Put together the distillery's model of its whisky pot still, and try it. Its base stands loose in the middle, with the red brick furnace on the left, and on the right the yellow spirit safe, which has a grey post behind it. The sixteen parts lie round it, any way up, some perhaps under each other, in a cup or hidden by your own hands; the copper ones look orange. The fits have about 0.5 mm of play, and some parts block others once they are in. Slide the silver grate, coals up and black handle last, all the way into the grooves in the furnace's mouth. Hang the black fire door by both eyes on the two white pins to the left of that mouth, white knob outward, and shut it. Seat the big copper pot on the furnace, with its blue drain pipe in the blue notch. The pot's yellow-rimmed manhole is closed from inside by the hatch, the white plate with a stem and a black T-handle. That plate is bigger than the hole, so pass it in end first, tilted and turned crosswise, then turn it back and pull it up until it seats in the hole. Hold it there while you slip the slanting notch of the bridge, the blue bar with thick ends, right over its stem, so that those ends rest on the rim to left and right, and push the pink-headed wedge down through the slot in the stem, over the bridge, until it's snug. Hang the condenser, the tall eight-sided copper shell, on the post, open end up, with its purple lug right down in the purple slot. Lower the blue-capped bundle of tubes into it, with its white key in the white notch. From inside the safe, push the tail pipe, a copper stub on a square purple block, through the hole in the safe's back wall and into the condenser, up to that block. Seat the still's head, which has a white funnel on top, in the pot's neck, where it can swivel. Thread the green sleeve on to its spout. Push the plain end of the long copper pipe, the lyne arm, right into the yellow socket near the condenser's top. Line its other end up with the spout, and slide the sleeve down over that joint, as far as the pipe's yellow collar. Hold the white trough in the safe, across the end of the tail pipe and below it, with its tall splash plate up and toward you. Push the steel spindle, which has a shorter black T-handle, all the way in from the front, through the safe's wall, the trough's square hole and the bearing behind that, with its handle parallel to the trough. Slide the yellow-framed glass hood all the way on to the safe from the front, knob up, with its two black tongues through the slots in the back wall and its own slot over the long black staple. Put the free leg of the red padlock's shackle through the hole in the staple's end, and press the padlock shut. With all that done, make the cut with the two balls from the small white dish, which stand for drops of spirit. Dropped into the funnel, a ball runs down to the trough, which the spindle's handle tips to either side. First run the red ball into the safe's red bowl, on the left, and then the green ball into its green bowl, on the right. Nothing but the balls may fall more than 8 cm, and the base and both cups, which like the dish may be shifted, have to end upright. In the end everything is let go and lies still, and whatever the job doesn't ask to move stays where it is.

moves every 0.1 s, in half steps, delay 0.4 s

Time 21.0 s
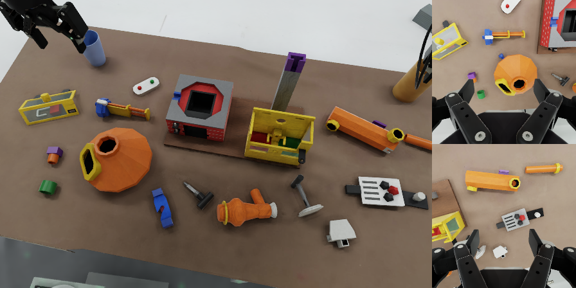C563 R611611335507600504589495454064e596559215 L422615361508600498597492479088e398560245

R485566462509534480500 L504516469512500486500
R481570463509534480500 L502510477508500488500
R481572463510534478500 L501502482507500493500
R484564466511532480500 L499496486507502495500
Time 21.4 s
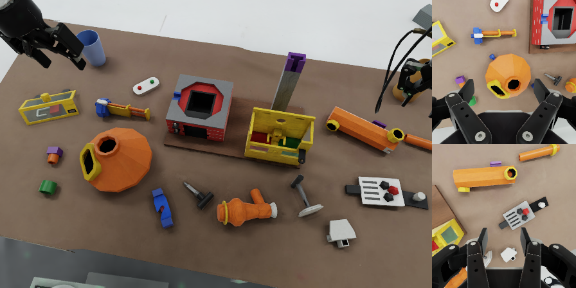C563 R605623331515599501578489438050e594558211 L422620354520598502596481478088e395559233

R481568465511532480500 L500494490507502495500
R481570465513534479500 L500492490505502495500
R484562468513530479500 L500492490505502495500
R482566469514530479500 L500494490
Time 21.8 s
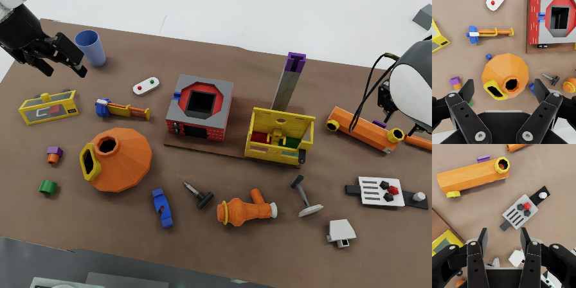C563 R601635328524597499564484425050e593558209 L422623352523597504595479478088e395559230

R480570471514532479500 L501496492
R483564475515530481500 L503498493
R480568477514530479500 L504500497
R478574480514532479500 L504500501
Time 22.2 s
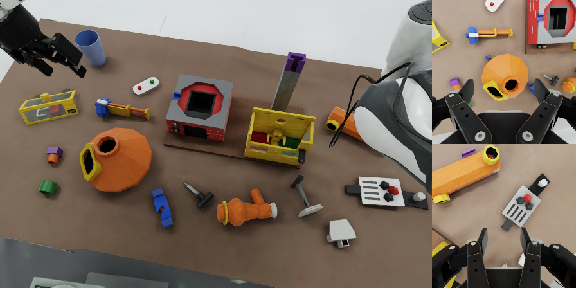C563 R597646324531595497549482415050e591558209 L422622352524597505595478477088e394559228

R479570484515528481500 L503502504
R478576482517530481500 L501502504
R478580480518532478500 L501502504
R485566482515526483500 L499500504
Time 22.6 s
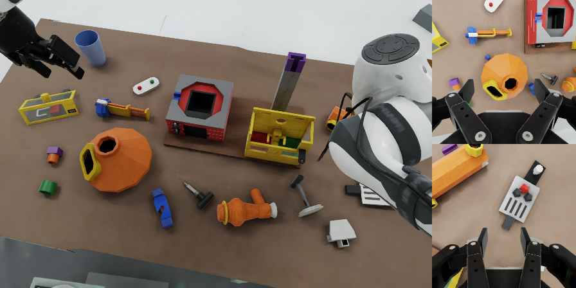C563 R594657319539592496533482407050e590558210 L422622350525597507594477477088e394559226

R493568483517526481500 L501500504
R506564487517526483500 L501500504
R510554490517524483500 L501500504
R515548493514518487500 L501500504
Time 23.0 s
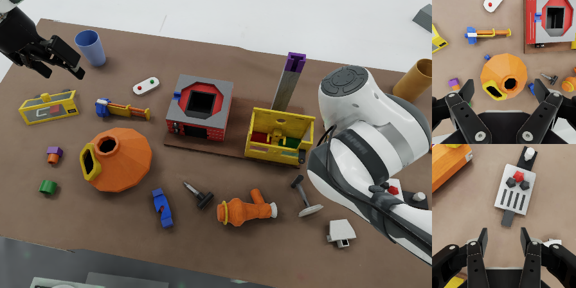C563 R590668315547588494515486402050e590559214 L422622350525597507594477476088e394559226

R518540499512514488500 L501500504
R520534500512510490500 L501500504
R521528502511508492500 L501500504
R519524503509508492500 L501500504
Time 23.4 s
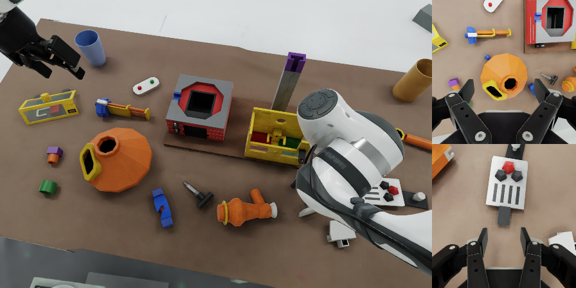C563 R590677312553585493501491400050e590560219 L422622350525597507594477476088e394559226

R519520505509506494500 L501500504
R519518505507504495500 L501500504
R519518505507502495500 L501500504
R519520505507502495500
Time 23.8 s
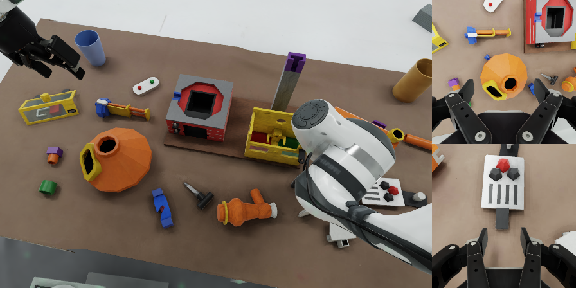C563 R592682311555583492494494400050e590561222 L422622350525597507594477476088e394559226

R517516505508502497500
R513512506506500497500
R511506506506500497500
R509504506506498497500
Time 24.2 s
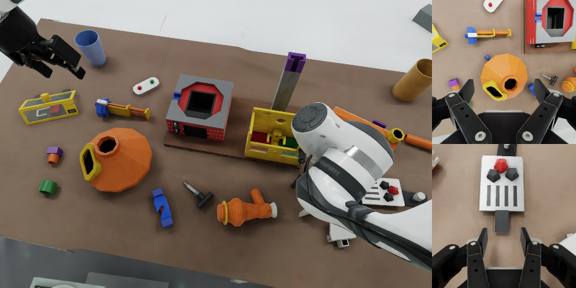C563 R594684311557582491491495400050e590562224 L422622351525597507594477477088e394559226

R509502506506498497500
R509502506506498497500
R507504503
R504502501
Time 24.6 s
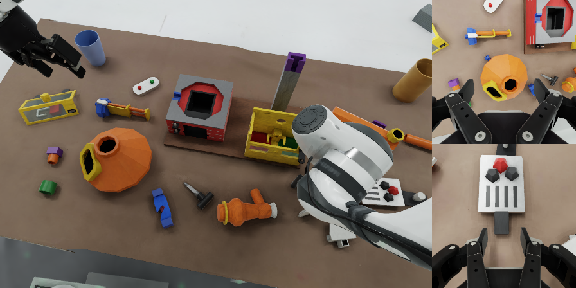C563 R595686311557582491491496401050e591562224 L422622351525597507594477476088e394559227

hold
hold
hold
hold
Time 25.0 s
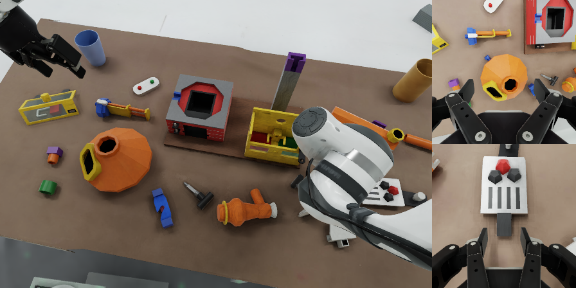C563 R595686312558581493491498400050e591562224 L422622351525597507594477476088e394559227

R506504499
R510510498
R513516496
R515520495
R514522497
R512520498
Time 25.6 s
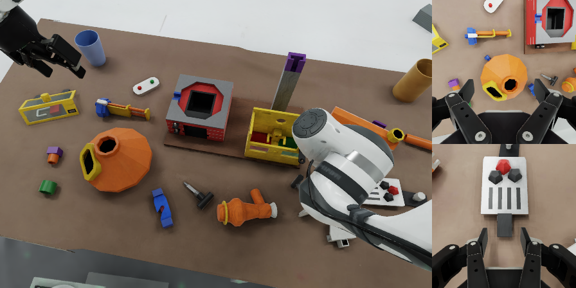C563 R596686312558581494492498400050e591562224 L422622351525597507594477477088e394559227

R510520500
R510520500
R512522500
R508518501
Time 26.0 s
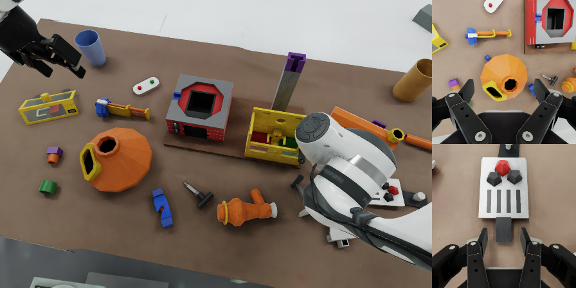C563 R598689311558581494492499400050e591562225 L422622351525597507594477477088e394559227

R506514501
R503508504
R503506504
R503504504
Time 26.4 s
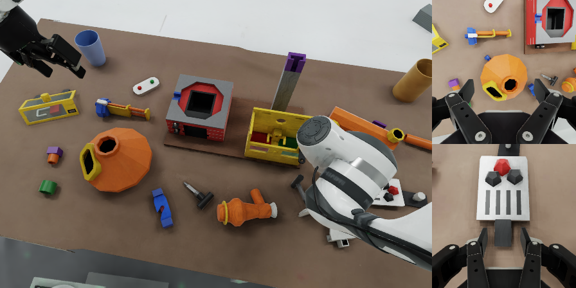C563 R599691311558581494492499400050e591562225 L422622351525597507594477477088e394559227

R503504504
R501504504
R498502502
R496500503
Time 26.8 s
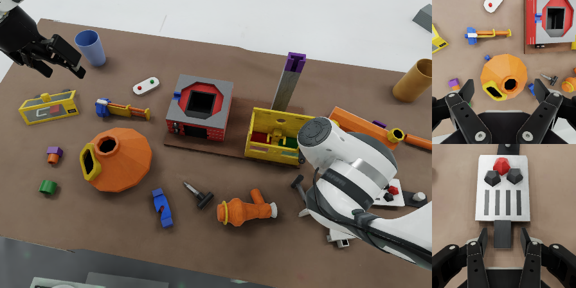C563 R600692311558581494492498400050e592562226 L422622351525597506594477477088e394559227

R496498503
R496498503
R499498504
R499498504
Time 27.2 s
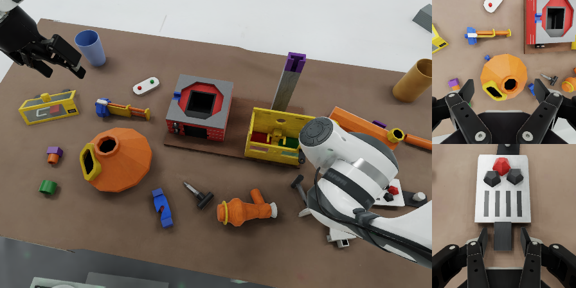C563 R601692311558581493491498400050e592563226 L422622351525597506594477477088e394559227

hold
hold
hold
hold
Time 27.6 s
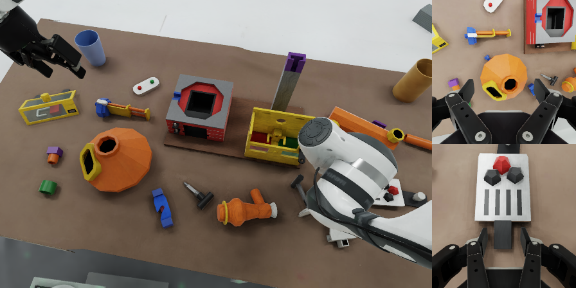C563 R600692311558581494492498400050e592563226 L422622351525597506594477477088e394559227

hold
R502498498500500500460
R502498498500500500460
R502498498502500500460
R502498498502500500465
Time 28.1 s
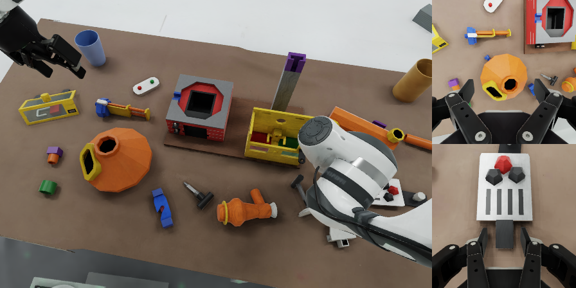C563 R600692311558581494492498400050e592563227 L422622351525597506594477477088e394559227

R502498498500500500475
R502498498500500500475
R502498498500500500475
hold
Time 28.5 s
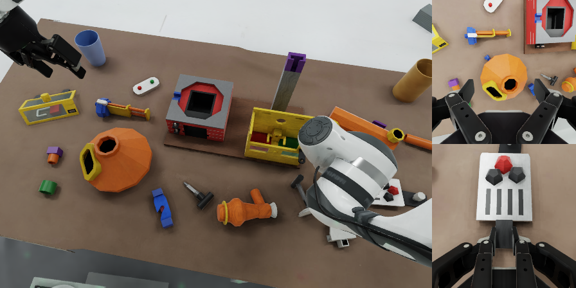C563 R600692311558581494492498400025e592563227 L422622351525597506594477477088e394559227

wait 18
R500484498
R498468498
R494438499498492502490
R489412496497486505490
R474386492494480509490
R462368491494474511490
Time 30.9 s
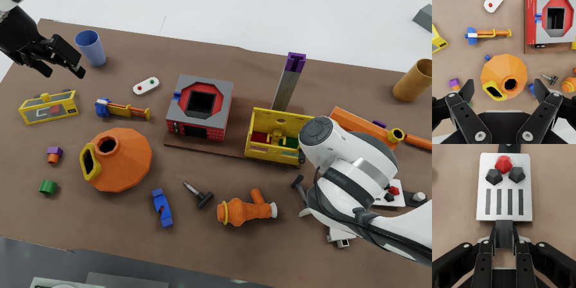C563 R600692311558581494491499400025e592562226 L422622351525597507594477477088e394559227

R441360488494468513490
R426360487492464514490
R401374483492462514490
R383390485492462514490
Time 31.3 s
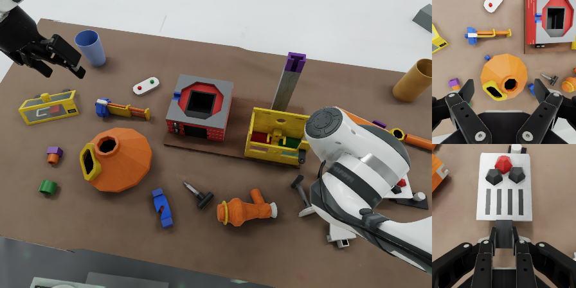C563 R600683313557582497497499400025e591560220 L422622351525597506594477477088e394559227

R376418488492466514490
R379442492492470512490
R385460494492472512490
R413476500492480510490
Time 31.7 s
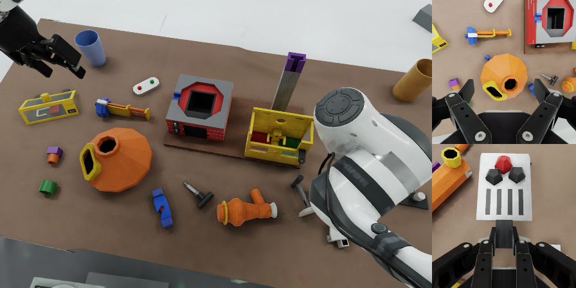C563 R592662312553585505514497401025e588558203 L422622351525597506594477477088e394559227

R413482500492480510490
R406482497492480510490
R391480495492476512490
R404484495492480512490
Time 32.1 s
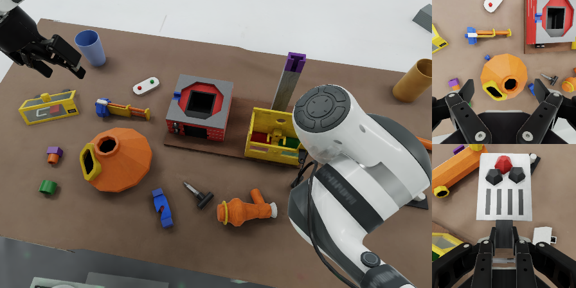C563 R575651310549586514532497405025e586558195 L422622351525597506594477477088e394559227

R402486496492480510490
R398488496492478510490
R387490496492476510490
R402494498492480510490
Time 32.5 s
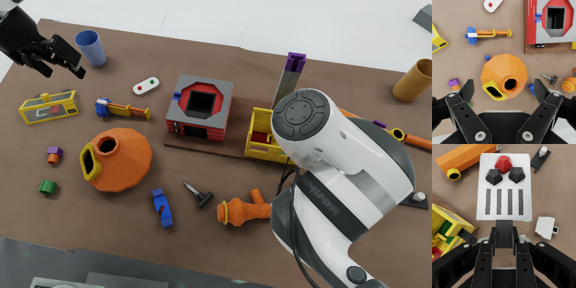C563 R565649309546587518541497409025e586558194 L422622351525597506594477477088e394559227

R396498499490480510490
R391502502490478510490
R378504502490476510490
R395506503490480510490
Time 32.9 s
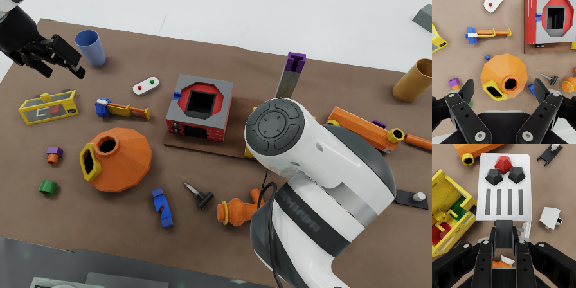C563 R553647307543587523550498414025e585558193 L422622351525597506594477477088e394559227

R393508503490480510490
R389508504492478510490
R379510506492474510490
R396508507494478509490
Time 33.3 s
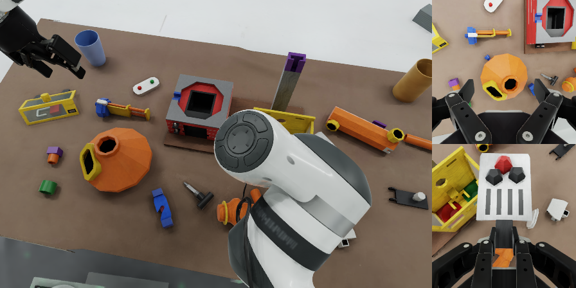C563 R542646306540588527559498419025e584558194 L422622351525597506594477477088e394559227

R394510509493478507490
R392512511495476507490
R382514513497472505490
R399512514497476505490
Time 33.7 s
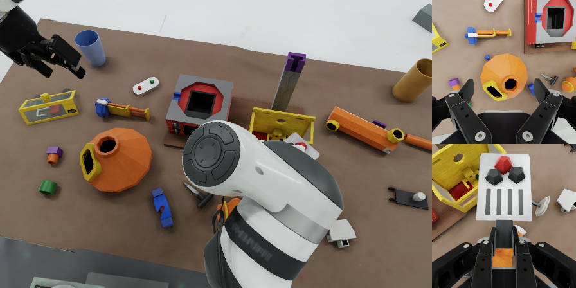C563 R530647304535589529566498425025e583558198 L422622351525597506594477477088e394559227

R397518513497476505490
R393524515497476505490
R382528513499474504490
R399526512499480504490
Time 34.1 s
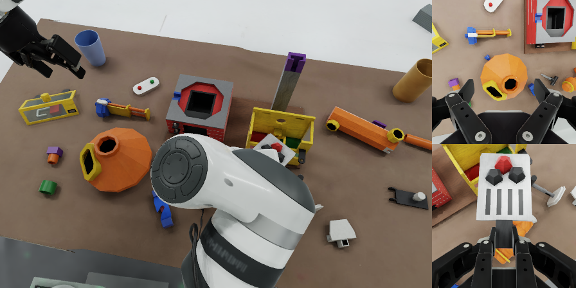C563 R518648303531589532574499432025e582558202 L422622351525597506594477477088e394559227

R399536512499480504490
R399544512499480506490
R392554511499478506490
R394568511499476506490
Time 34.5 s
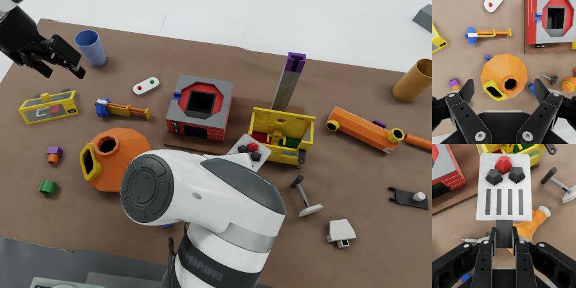C563 R507651302528589536581498442025e580559207 L422622351525597506594477477088e394559227

R398578510501476504490
R409580513501478504490
R418586517501480504490
R425590524501478506490
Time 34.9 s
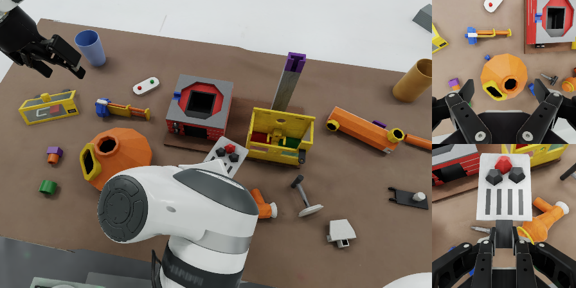C563 R496656302523589540588499452025e577561214 L422622351525597506594477477088e394559227

R438574526499484506490
R447572534499484504490
R455572545501484504490
R459562556503484504490
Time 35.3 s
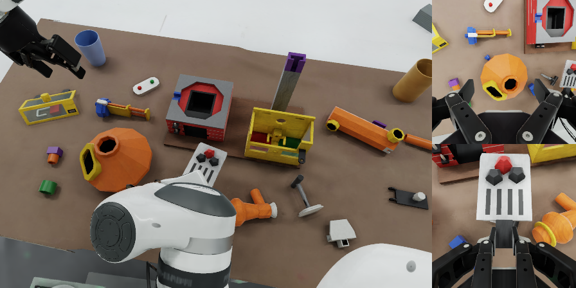C563 R487667302519588544593499464025e574564222 L422622351525597506594477477088e394559227

R464556559503484504490
R468542548501490504490
R469532544500490502490
R471524542500492502490
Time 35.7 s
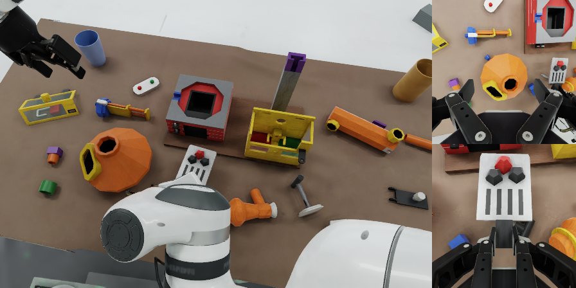C563 R484677305514587547596499473025e572568229 L422622351525597506594477477088e394559227

R473520542500492502490
R473520540500492502490
R474522537498494502490
R474522535498494502490
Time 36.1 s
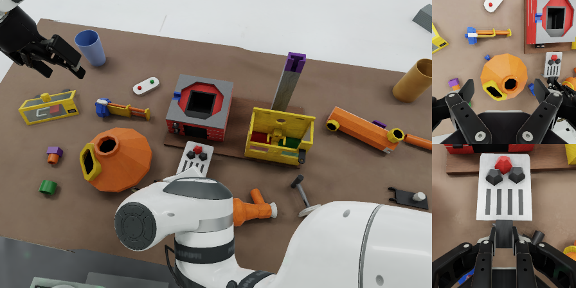C563 R484682311512587549597500477025e571570234 L422622351525597506594477477088e394559227

R474522533
R474520533
R475522533
R475520529
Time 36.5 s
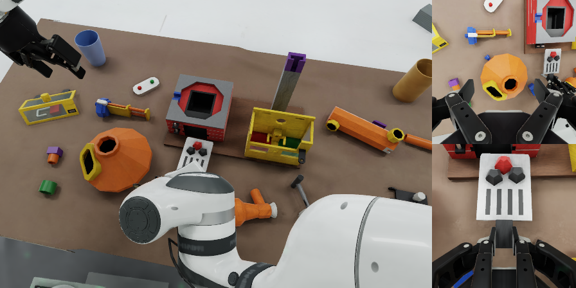C563 R484683314511586549598499479025e571571235 L422622351525597506594477477088e394559227

R474518525
R473518521
R473516519
R476516514
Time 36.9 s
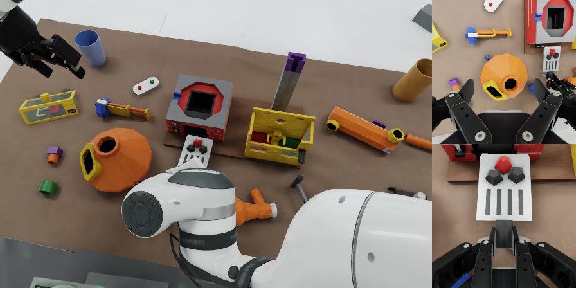C563 R484683317511586550598499480025e571572237 L422622351525597506594477477088e394559227

R481512509
R489508504
R496500501
R502494500
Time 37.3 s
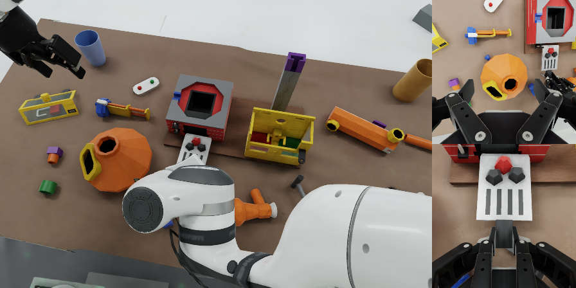C563 R483684318510586549598500481025e571573238 L422622351525597506594477477088e394559227

R506492499
R506492499
R506494497
R506494497
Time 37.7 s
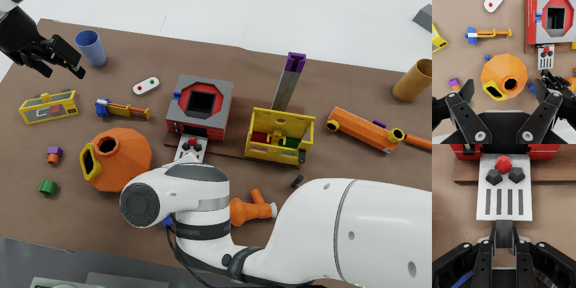C563 R480687320509587549598501482025e569575241 L422622351525597506594477477088e394559227

R508494497
R506494497
R508494497
R508496497
R508498497
R507500495
R507502495
R507502495
R506502497
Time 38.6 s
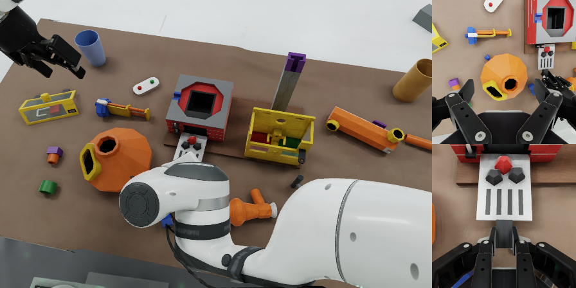C563 R480686320508587549598501482025e569575241 L422622351525597506594477477088e394559227

hold
hold
hold
hold
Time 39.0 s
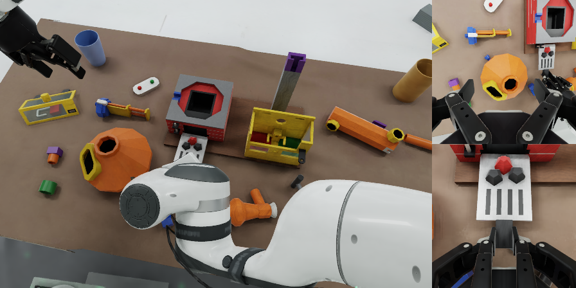C563 R480686319509587549598500482025e569575240 L422622351525597506594477477088e394559227

hold
R501500504
R501500508504500499490
R502500512
R501498514508500499490
R498498513506500499490
R496498509
R495500505
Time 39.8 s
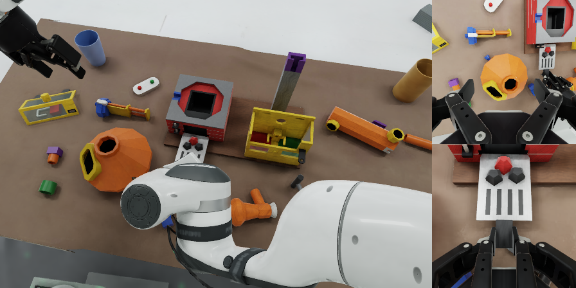C563 R481686320509587549598500482025e569575240 L422622351525597506595477477088e394559227

R495500505
R495500505
R495500505
R494500503
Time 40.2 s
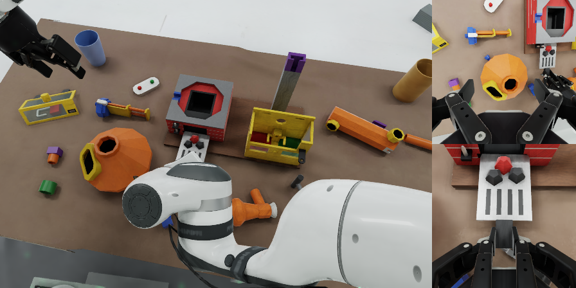C563 R482686321510586550598499482025e570575240 L422622351525597507595477477088e394559227

R494500503
R496500503
R496500503
R496500503
